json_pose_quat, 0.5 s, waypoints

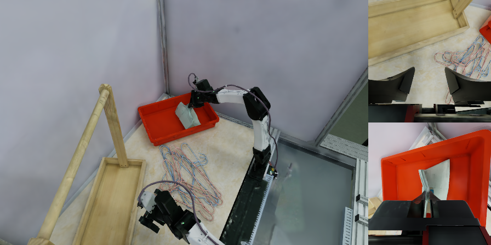R 501 -441 121, 72 -24 -65, -59 -71 -39, 9. L 333 221 165, 79 -8 -61, 3 -99 16, 86. Camera 54 477 1140, 31 -58 -76, -88 -47 0
{"right": {"position": [0.501, -0.441, 0.121], "rotation": [0.045, -0.825, 0.379, -0.416], "gripper": 0.009}, "left": {"position": [0.333, 0.221, 0.165], "rotation": [0.067, 0.895, 0.049, 0.439], "gripper": 0.086}}

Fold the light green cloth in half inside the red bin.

{"right": {"position": [0.470, -0.471, 0.096], "rotation": [0.052, -0.825, 0.377, -0.417], "gripper": 0.000}}
